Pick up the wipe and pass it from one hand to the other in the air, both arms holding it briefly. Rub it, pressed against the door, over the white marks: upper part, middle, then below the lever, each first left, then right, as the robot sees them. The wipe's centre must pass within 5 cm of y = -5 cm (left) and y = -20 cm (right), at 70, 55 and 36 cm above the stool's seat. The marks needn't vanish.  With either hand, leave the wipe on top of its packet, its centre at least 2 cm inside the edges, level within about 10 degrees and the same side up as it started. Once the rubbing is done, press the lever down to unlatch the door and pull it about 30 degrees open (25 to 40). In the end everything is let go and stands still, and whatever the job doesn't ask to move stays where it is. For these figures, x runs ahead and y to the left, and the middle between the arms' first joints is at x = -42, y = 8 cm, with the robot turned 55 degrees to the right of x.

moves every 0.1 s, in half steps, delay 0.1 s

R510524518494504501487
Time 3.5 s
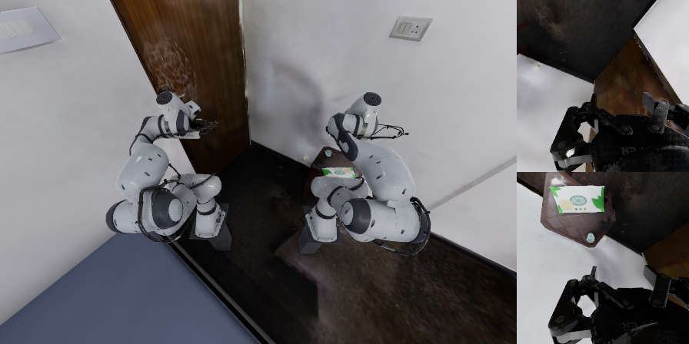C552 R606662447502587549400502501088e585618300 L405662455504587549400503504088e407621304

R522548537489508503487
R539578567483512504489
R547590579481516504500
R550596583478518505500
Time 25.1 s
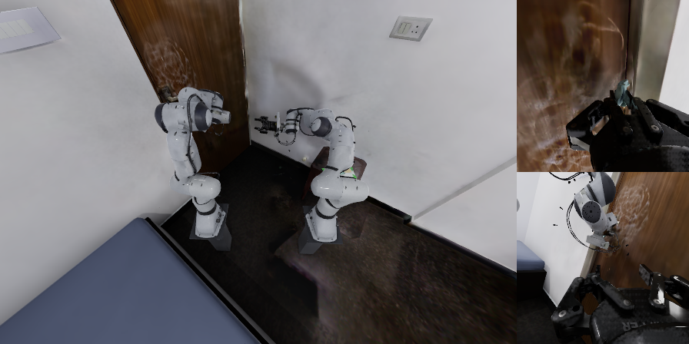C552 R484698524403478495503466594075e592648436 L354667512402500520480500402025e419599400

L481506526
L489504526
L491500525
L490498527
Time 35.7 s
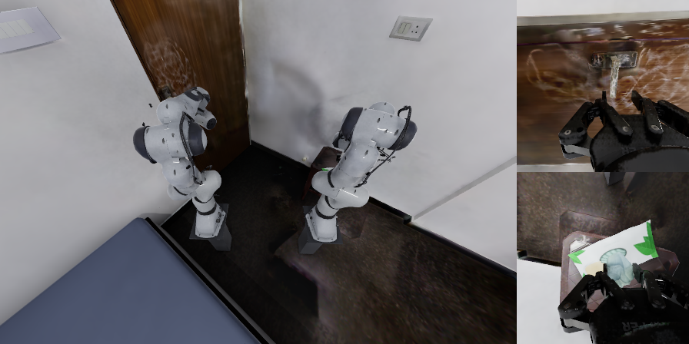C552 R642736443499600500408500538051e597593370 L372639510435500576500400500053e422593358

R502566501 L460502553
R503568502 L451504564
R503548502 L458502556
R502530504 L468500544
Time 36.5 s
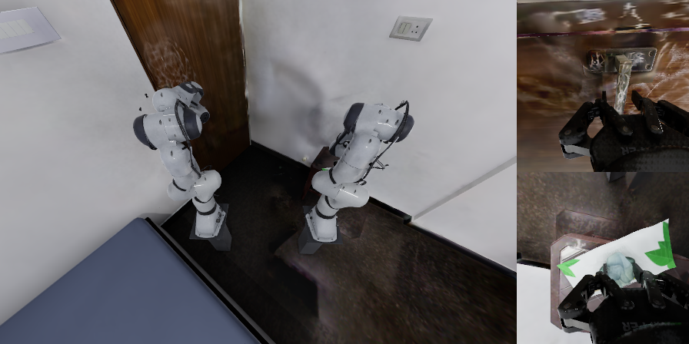C552 R642751443500600500408500538051e604596381 L360640526435500576500400500051e415592373

R502500504500500500524 L500500500500500500460
R501498503500500500524 L500498500500500500460
R500500500500500500524 L500498500500500500469
R500500500500500500517 L500498500500500500478
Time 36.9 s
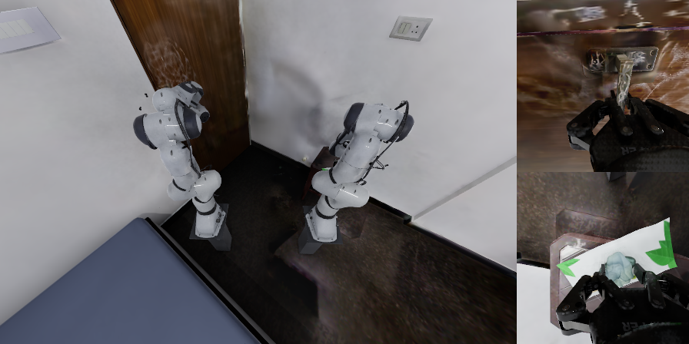C552 R642751443500600500408500538067e604597382 L360640526435500576500400500018e415592373

R500500500500500500507 L500498500500500500482
L500498500500500500482
L500498500500500500482
hold
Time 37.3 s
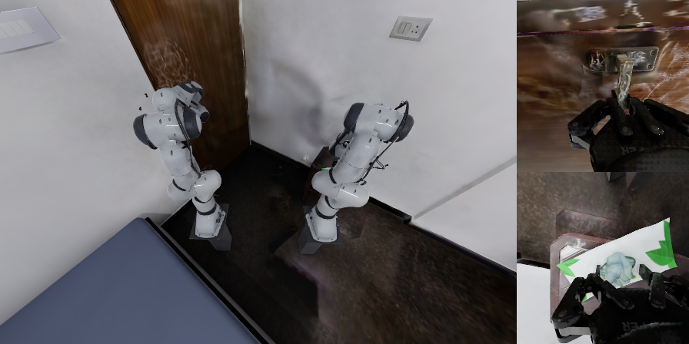C552 R642751443500600500407500538074e603596381 L360640526435500576500400500018e415592373

R500474500 L500504500492500505490
R500446500 L501508498486500510490
R494410491 L498520496471500520490
R487398483 L496530495460500530490
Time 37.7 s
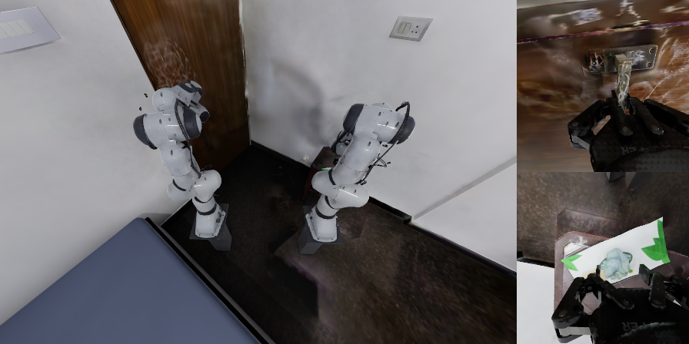C552 R642741443500600500407500538074e599594373 L360642526435503576509401511018e415592374

R487416480 L494530491457498532490
R489438484 L493528489458498533490
R495478492 L495520490469498523490
R499496497 L496514491479498515490
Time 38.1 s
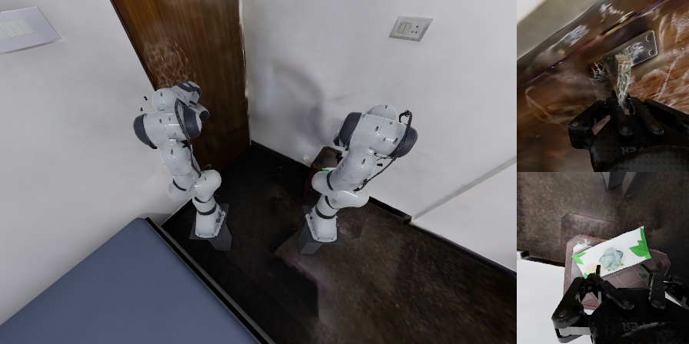C552 R640727440500600500407500538074e591592359 L359647525434510574529412538018e415592374

R500504500 L511508483489496507490
L525504478496494502490
L549502462499490502490
L564502455499488502490
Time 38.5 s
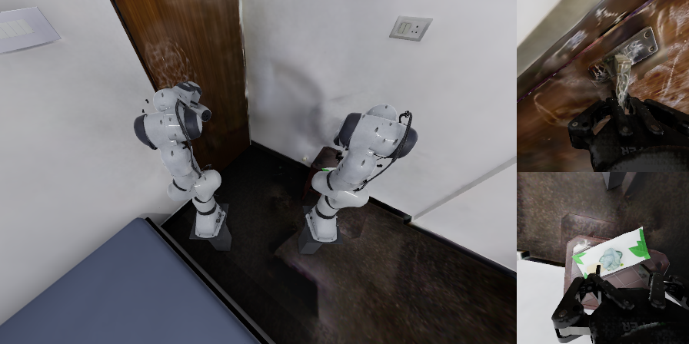C552 R639727440500600500407500538074e590592358 L363648522431511571530415543018e417592371

L580502446499484502490
L590502443499482502490
L599500444502482501490
L602500446504482498490
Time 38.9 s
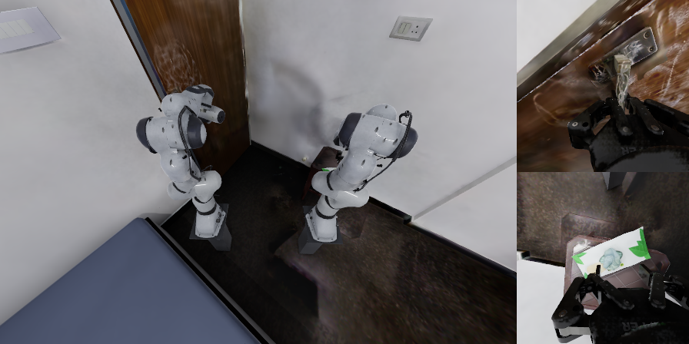C552 R640727440500600500408500538074e590592358 L381648511423511563525414545018e422592363

L604496454510482495490
L603494460516480493490
L602490465521480492490
L602490469524482491490
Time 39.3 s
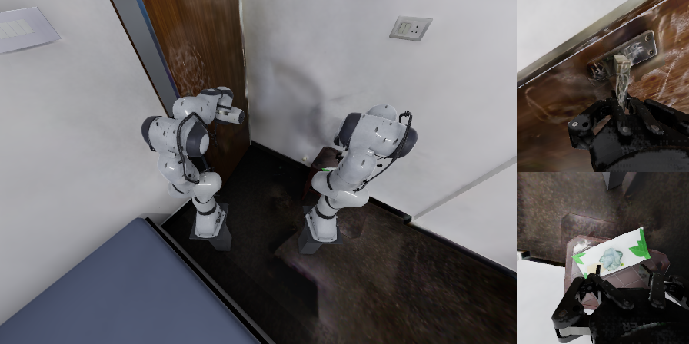C552 R640727440500600500408500538074e590592358 L403646503416508554515408536018e426593363

L604488473525482490490
L605488476527482491490
L605488478526480493490
L606490481525480494490
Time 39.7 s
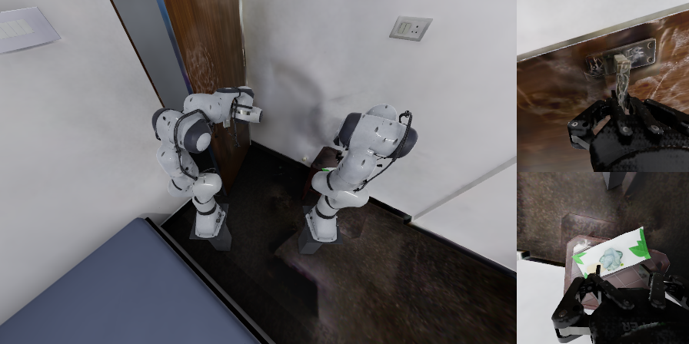C552 R640727440500600500408500538074e590592358 L425642497410503544504402517018e428594374

L598492486524482496490
L592492489521484497490
L572498493514486497490
L559498497508488498490
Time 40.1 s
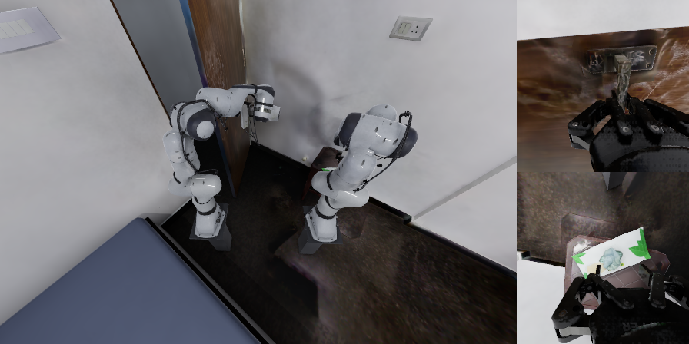C552 R640727440500600500408500538074e590592358 L445640494406501534500400502018e431598392

L535498501504492500490
L520498503
L505498503
L498498503
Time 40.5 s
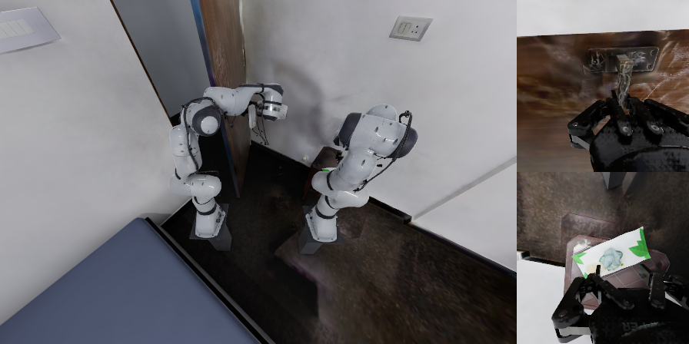C552 R640727440500600500408500538074e590592358 L450640494405501531500400501018e433602400

L500498504502500501535
L501498503502500501535
L520498498502500501534
L539504487499500502526
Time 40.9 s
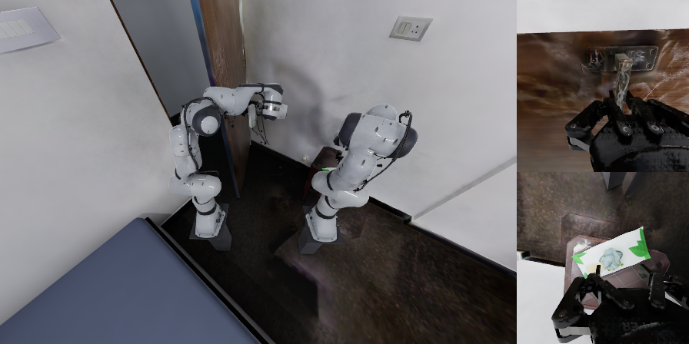C552 R640727440500600500408500538074e590592358 L451640494405501531499400500036e435603401

L561502477499498502517
L567500476500498500508
L556498483
L536500487
